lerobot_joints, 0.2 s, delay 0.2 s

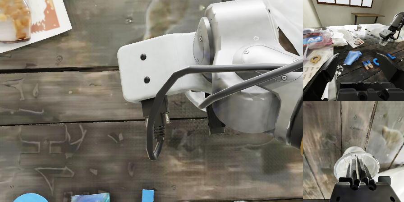R joints -79 -28 80 16 13 49 60, 314 -54 14, 6 1 -100, 99 12 6, 3. L joints 28 23 69 -35 -34 42 -72, 164 277 146, 89 -38 -25, -37 -92 8, 82. Camera 135 6 704, 23 0 -97, -1 -100 -1
{"right_j1.pos": -79.1, "right_j2.pos": -27.9, "right_j3.pos": 80.3, "right_j4.pos": 16.0, "right_j5.pos": 12.6, "right_j6.pos": 48.8, "right_j7.pos": 60.5, "right_grip.pos": 4, "left_j1.pos": 27.8, "left_j2.pos": 23.0, "left_j3.pos": 69.1, "left_j4.pos": -35.0, "left_j5.pos": -34.1, "left_j6.pos": 41.6, "left_j7.pos": -72.4, "left_grip.pos": 100}

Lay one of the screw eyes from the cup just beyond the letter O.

{"right_j1.pos": -81.4, "right_j2.pos": -29.7, "right_j3.pos": 79.8, "right_j4.pos": 13.2, "right_j5.pos": 13.4, "right_j6.pos": 50.6, "right_j7.pos": 62.9, "right_grip.pos": 0, "left_j1.pos": 27.8, "left_j2.pos": 23.0, "left_j3.pos": 69.1, "left_j4.pos": -35.0, "left_j5.pos": -34.1, "left_j6.pos": 41.6, "left_j7.pos": -72.4, "left_grip.pos": 100}
